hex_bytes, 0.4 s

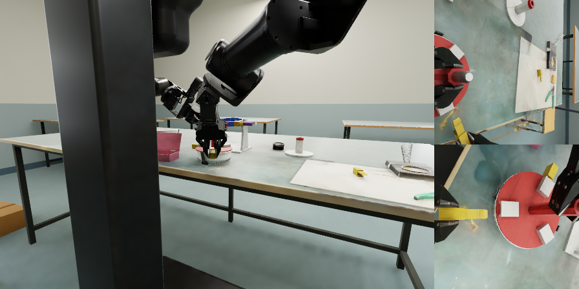R -14 151 682, 3 86 50, 100 0 -7, 16. L -15 90 831, 76 57 -32, -39 0 -92, 20. Camera 212, 0 18 98, 100 0 0

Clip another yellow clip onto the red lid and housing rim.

8217BF8268127F87E9FFF800800800800800800FFF
